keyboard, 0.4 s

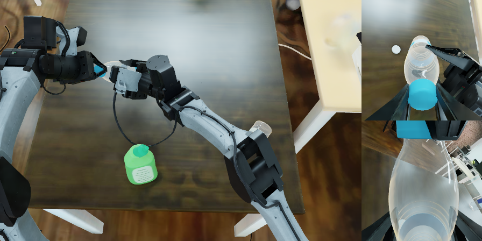R -169 729 526, -80 27 54, 26 -65 71, 61. L -217 664 489, 48 74 48, 87 -48 -12, 31. Camera 883, 1 89 45, 100 -1 0

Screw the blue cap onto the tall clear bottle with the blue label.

R> d13 f21 w16 k1 e4 l2 x11 L> a5 r28 w2 i2 q2 l2 x11
